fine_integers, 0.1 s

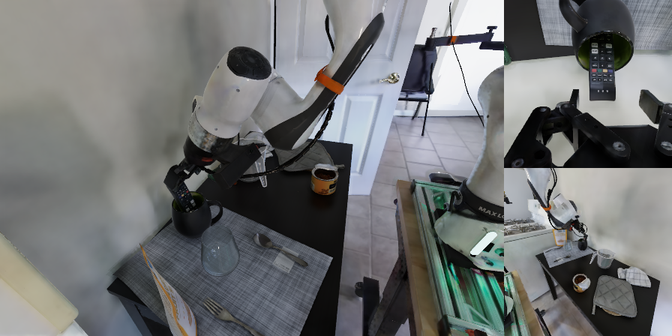R 666 192 183, 58 -7 -82, 12 99 0, 71. Camera 315 571 530, 34 -76 -55, -92 -38 -4
66591,19197,18298,1469,25203,-473,7130

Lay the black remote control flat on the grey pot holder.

68091,18759,15535,1920,25093,-600,7186
